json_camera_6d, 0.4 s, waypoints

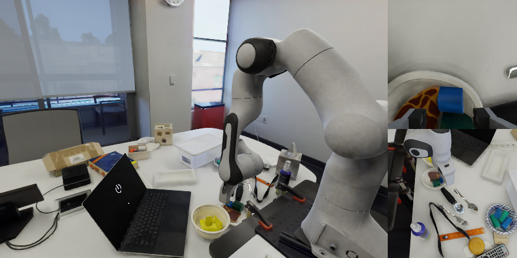R 164 314 890, -1 95 31, 48 -27 84, 45. Camera 651, 3 -94 -34
{"arm": {"position": [0.164, 0.314, 0.890], "rotation": [-0.879, -0.155, 0.450, 0.476, -0.273, 0.836], "gripper": 0.045}}

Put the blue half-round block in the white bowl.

{"arm": {"position": [0.162, 0.340, 0.902], "rotation": [-0.880, -0.165, 0.445, 0.474, -0.276, 0.836], "gripper": 0.046}}
